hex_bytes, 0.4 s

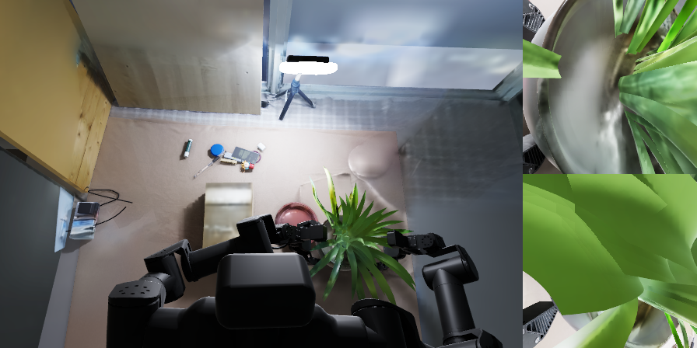R 330 1202 212, -72 69 3, 6 1 100, 100. L 225 1214 219, 70 71 -4, -5 0 -100, 100. Camera 1245, 1 93 37, 100 -1 0

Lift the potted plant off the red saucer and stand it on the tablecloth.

79E8058388047FA80119A7A580284180780E80319A
